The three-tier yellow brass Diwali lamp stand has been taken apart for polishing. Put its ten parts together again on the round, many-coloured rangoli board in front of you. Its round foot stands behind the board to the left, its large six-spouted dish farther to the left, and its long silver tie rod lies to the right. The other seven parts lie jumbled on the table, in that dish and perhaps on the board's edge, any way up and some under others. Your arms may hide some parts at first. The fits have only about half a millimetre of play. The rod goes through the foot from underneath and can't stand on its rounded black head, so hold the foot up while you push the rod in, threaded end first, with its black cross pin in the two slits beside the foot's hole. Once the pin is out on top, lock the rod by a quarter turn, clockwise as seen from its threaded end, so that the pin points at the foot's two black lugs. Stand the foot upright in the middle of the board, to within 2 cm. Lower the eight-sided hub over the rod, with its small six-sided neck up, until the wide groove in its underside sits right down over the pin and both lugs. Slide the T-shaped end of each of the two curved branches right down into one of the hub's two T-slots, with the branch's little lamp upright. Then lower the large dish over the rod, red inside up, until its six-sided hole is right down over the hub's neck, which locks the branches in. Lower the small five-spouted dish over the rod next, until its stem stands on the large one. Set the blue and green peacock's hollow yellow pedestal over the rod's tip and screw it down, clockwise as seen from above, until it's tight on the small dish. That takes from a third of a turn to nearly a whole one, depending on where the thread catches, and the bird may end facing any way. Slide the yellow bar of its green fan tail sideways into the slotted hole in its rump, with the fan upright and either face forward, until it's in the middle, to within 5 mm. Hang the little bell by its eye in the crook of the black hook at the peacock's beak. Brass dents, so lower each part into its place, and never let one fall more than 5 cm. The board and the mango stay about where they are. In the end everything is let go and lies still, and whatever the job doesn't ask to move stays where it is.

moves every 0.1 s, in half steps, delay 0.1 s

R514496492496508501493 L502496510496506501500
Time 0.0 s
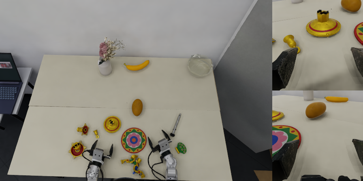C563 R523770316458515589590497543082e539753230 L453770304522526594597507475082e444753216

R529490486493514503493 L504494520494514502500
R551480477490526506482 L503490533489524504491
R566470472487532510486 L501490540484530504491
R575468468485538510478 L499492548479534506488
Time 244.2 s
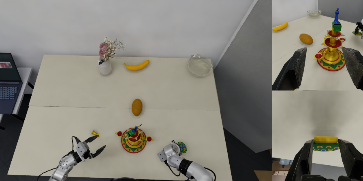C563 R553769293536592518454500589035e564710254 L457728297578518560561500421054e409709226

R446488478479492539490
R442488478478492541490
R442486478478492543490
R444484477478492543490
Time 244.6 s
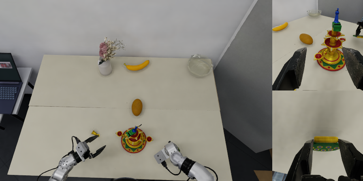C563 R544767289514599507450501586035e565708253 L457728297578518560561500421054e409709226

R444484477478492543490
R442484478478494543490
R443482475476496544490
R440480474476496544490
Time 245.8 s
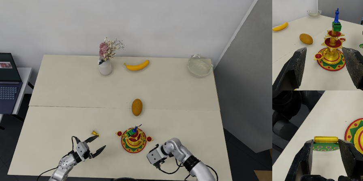C563 R513752276442577472449493586035e566707253 L457728297578518560561500421054e409709226

R435446472477508546490
R433444473478506547490
R435442472478506547490
R436442474478506547490
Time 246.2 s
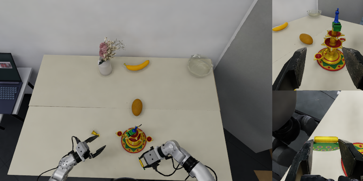C563 R502743272424556466454492589035e566709252 L457728297578518560561500421054e409709226

R444440479479508545490
R450438483477510546490
R463434493477512546490
R473432502477514546490
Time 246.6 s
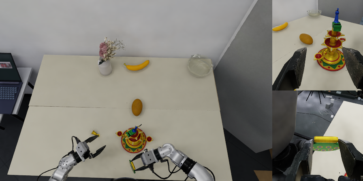C563 R492734268411530465461492592035e565712252 L457728297578518560561500421054e409709226

R488430513479516545490
R497428519478518543490
R503428525478518543490
R507428528476520542490
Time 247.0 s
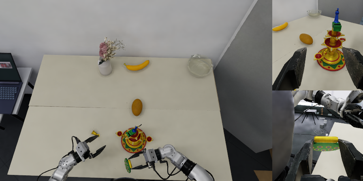C563 R490724269405507470469495595035e566714251 L457728297578518560561500421054e409709226

R509428529476520544490
R510428530476520542490
R511428528478518543490
R511428528478518541490
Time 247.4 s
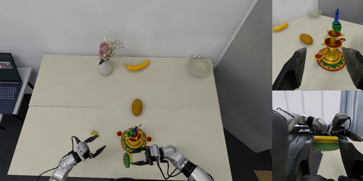C563 R491712275404478483482503598035e566715249 L457728297578518560561500421054e409709226

R511430528478520543490 L513496499497502493500
R511430528476520542490e497528493 L525492497495504487500
R516440528476520542490e496534491 L545488495492506473500
R519450527478518541490 L557484492489506466500
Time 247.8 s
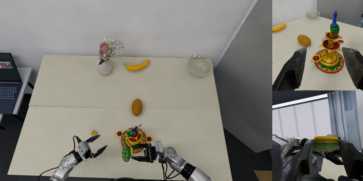C563 R493701280411454499491514599035e566718248 L460727297579515559560497420054e409709227

R527466524479520539490 L565484491486508460507
R532478522479522539490 L567488489481508458507
R538496519478522537490 L569492490481510458507
R540506519479522539490e487556468 L572496486479510459500
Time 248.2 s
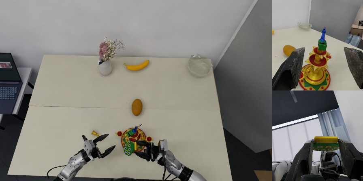C563 R497696284424436516499526597035e565725246 L471722296584498555553479418061e410715232

R542518518478524537490e483560462 L572494486480512461505
R543520515479524534490 L574492486480512461500
R543520511482524531490 L575488488483512462505
R543522511481522533490 L574486486485512461500
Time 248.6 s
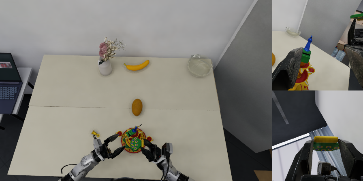C563 R503699287442426534504539592035e563733241 L481720295584483552543461419066e413727237

R541524512479522534490 L574484486487512462505
R539528511477522535490 L576484485487512462500
R539528511477522533490e465542460 L572482486490512463505
R535526508479518530490e466538462 L566484487491510467500
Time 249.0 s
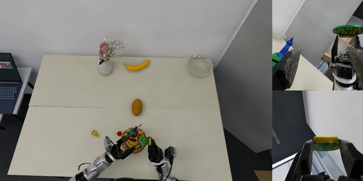C563 R512704291467422553508554584035e558741235 L495717294580465549523442422073e424741242

R525516503487514520490 L549488489493508477500
R518512502491510516490 L542488487494508481500
R518512502491510514490 L538488487497508482500
R516514502491508514490 L536486488499508481500
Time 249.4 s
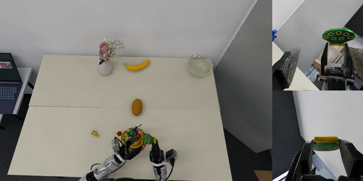C563 R517707292483423562508562578035e553746230 L503716294575456549511435425075e433748245

R513514501490506513490 L532486487500506485500
R511512500491504510490e481514480 L526486485502506488500
R509512501491504510490e480514478 L526486483502506488500
R506508500493504509490 L525484486502506488500
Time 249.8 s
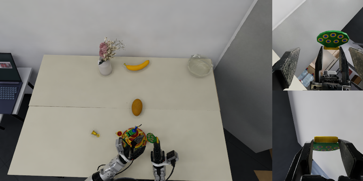C563 R520709293492426566507566575035e551748229 L507715294572451550505432427075e439750245

R504506499494504507490 L526484485502508488500
R506510498494504507490 L524484484502508488500
R503506497496502506490 L519486484503506492500
R499504496 L513486484505506496500
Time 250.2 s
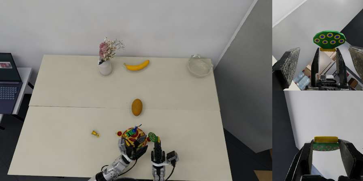C563 R522710294497427569506568573035e548749227 L510715294570448550501431428075e442752245

R496504495 L511488485504506499500
R496504495 L510486483503506497500
R496504495 L510486483503506497500
R496504495 L510488483503506497500
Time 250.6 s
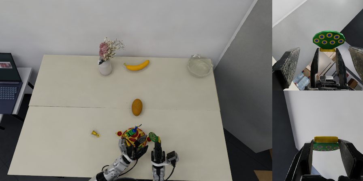C563 R522710294498427569506569573035e548749227 L510715294569448550501431428075e443752245

R496502495 L508490488504504499500
R496500495 L505494491
R499498496 L502496495
hold
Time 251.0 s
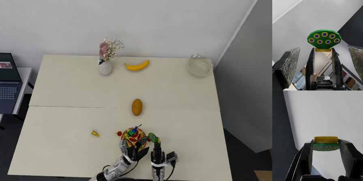C563 R522711294498428569505569572035e548749226 L511713292570447548498432427075e443752246

hold
hold
hold
L510490509
L522480517
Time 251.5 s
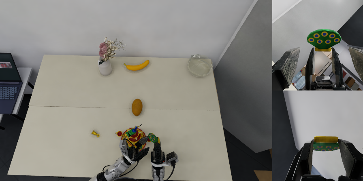C563 R522710293498428569505569572035e548749226 L511713292570447547498432427075e444752246

L526480522
L523488521499498503500
L516492519
L513494516
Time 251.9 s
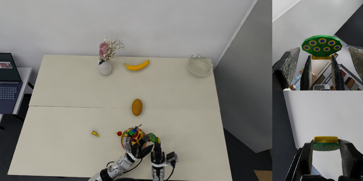C563 R522710293498428569505569572035e548749226 L516709294570446547498433426075e448751250

L512494515
L512494515
L506496510
L503500507
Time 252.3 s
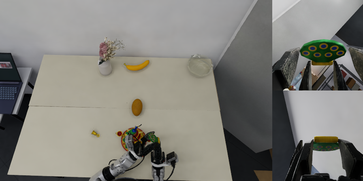C563 R522710293498428569505569572035e548749226 L518707296570446547498433426075e450750252

L500502504
L500500504
L500500504499500503460
L500500504499500503460
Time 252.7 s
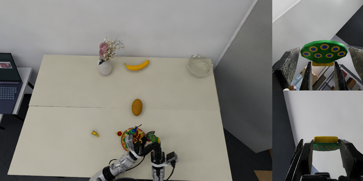C563 R522710293498428569505569572035e548749226 L518707296570446547499433426069e451750253

L500500500500500500460
L498500501500500500460
L498500501500500500460
hold
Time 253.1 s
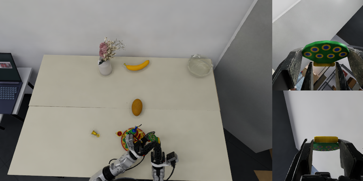C563 R522710293498428569505569572035e548749226 L518707297570447547499433426064e451750253

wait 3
R500500500499500498514
R500500500500500500511
R500500500500500500508
hold
hold
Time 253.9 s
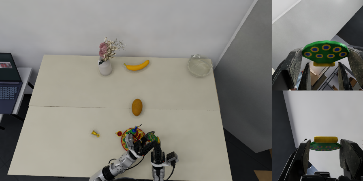C563 R521711294497428570505569572045e548749226 L518707297570447548499433426064e450750253

hold
R501510491
R501520480
R501536470
R500546463499500498500
R500540472499498486500
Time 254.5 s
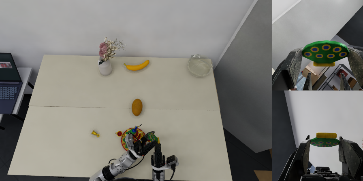C563 R522714289498427569506569573045e548749222 L518707297570447548499433426064e450750253

R500530485497496475500e516484470
R501518497497496465500e527478481 L496502501503498507490
R504512505499496460500 L492502501506498515490
R504508509499496455500 L484504502508498527490
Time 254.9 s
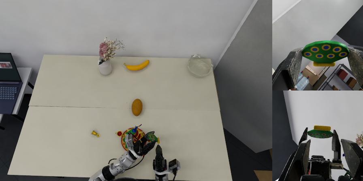C563 R522719286486430570515568572045e551746217 L518707297571448547501433425064e449749253

R506510510498498456500 L478502504511496532490
R506510510498498456500 L474504504511496539490
R509510512498500456500 L472504505512494541490
R509510512496500457500e530464499 L470504505513494542490
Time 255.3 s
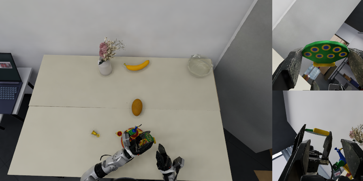C563 R523720288465437569530562572045e559739218 L514709297580461545515440421064e441745256

R510510513498500456500e527464498 L470504505512494541490
R510508513498498456500 L469508508512494541490
R511508513499498453500 L469512508514494540490
R511510513498500456500 L468520511514494542490
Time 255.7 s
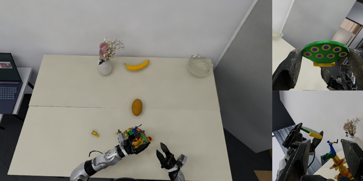C563 R523722289449449569544554572045e564732218 L509711297587479545531453418064e431737258

R511508513499500455500 L466524511514492542490
R514508514499500455500 L466530511514492542490
R514508514499500455500 L466534511514492542490
R515506516499500455500 L465538514514492542490
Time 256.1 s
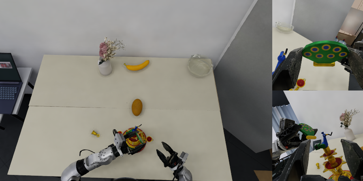C563 R524724290435466568555541573045e569723220 L504716298589499546543469415064e424730258

R515504516500502457500 L465536514516492541490
R514502514502502471500 L473520513513494527490
R513500512503502475500 L477516513511494523490
R513500512500502474500 L477516513511494522490
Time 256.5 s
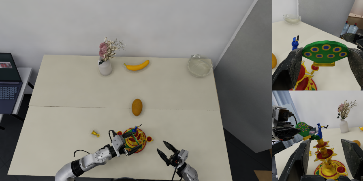C563 R525726291428482567561529573045e571715221 L499723298587514548550484415064e420725256

R511500513502502471500 L475518514511494523490
R511496513503502480500e501484502 L482512514508494516490
R511496513503502480500e501484502 L484508513508494514490
R514500514502502473500 L482506514508494514490
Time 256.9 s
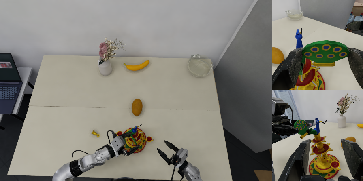C563 R525727292426492567564521574045e571710222 L497726298585522549551493414064e419723256

R512500515501502470500 L481508516508492514490
R513498516504500466500 L484502515506494509490
R514496518503500464500 L488498513504494505490
R514494518505500468500 L489494515503494503490
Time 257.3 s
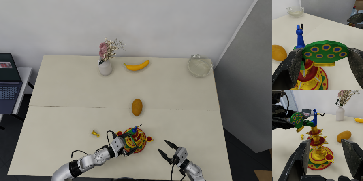C563 R526729292425507565566511575045e571705223 L496728298583526549552497414064e419722255

R514492518505502474500 L491494514505494502490
R511486517507502484500 L491494514504494500490
R510488513505502491500 L491494514503494501490
R509488512505504496500 L490494513503494501490
